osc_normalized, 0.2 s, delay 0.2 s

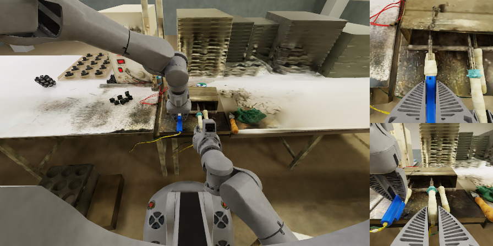R 286 -58 58, 93 2 -38, 2 -100 -1, 22. L 345 45 57, 37 0 -93, 2 -100 0, 22. Camera -225 23 544, 75 0 -67, -1 -100 0

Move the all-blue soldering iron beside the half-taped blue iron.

[0.032, 0.007, -0.014, 0.000, 0.000, 0.000, 1.00, 0.008, 0.066, -0.001, 0.000, 0.000, 0.000, 1.00]
